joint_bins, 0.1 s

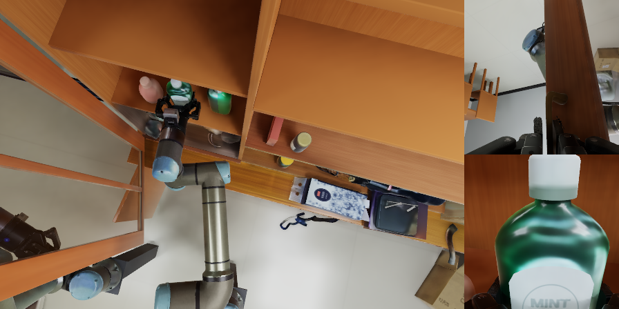R joints 106 -66 63 -159 -98 183, 790 28 980, 94 13 -33, 14 -99 0, 79. L joints 85 -100 57 -14 -141 132, 197 212 1062, -42 -74 -53, 87 -50 0, 12. Camera 444 -223 1919, 18 4 -98, 22 -98 0

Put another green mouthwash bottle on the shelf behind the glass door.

128 128 128 128 128 128 255 128 128 128 128 128 128 34
